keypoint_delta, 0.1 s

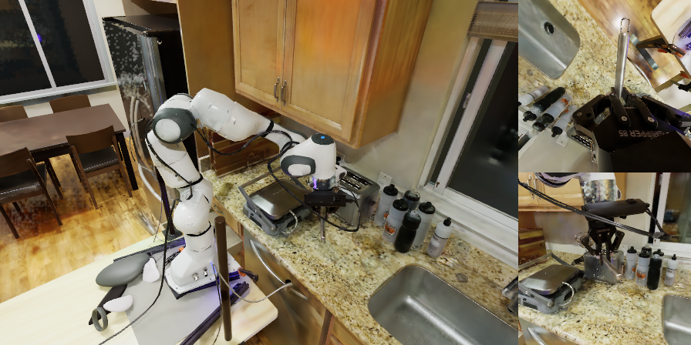R 240 746 840, 13 99 7, -98 12 19, 18. Camera 1060, 0 55 84, 100 0 0

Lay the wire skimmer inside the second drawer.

R506501546472505496508499493
